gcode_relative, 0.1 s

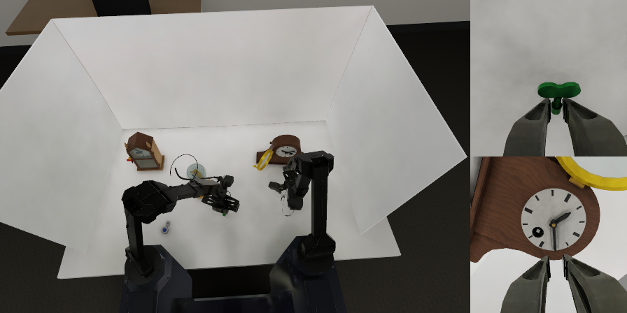R 401 -300 129, 99 -14 -2, 9 50 86, 12. L 214 16 48, -11 -12 -99, -37 -91 15, 12. Camera -163 -31 1092, 53 -1 -85, -6 -100 -2

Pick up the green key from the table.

T1 G91 G1 X0.0 Y0.0 Z0.0 A0.0 B0.0 C0.0 S12.1
T2 G91 G1 X-0.4 Y-7.6 Z0.3 A-3.0 B-4.7 C-0.4 S0.6
